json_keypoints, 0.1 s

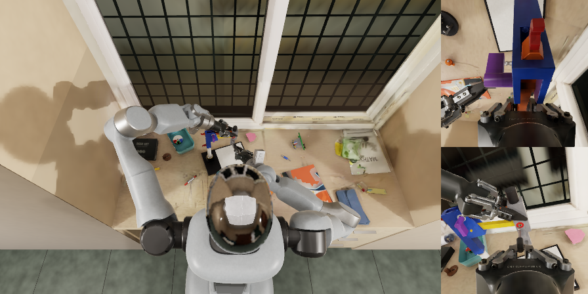R 488 -29 216, 79 35 -51, 19 -92 -34, 13. L 556 -27 235, 14 -69 -71, 98 20 0, 25. Camera -151 26 1309, 50 2 -86, 0 -100 -2
{"right": {"points": [393.6, -70.9, 276.9, 484.8, -13.6, 221.6, 491.0, -43.5, 210.5]}, "left": {"points": [539.1, 55.8, 320.1, 578.5, -22.6, 235.2, 534.2, -31.8, 235.2]}}

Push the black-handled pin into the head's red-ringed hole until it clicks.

{"right": {"points": [397.2, -69.6, 276.5, 489.7, -17.7, 219.5, 493.6, -36.1, 212.5]}, "left": {"points": [539.3, 55.9, 320.3, 566.2, -25.1, 235.4, 546.6, -29.2, 235.4]}}
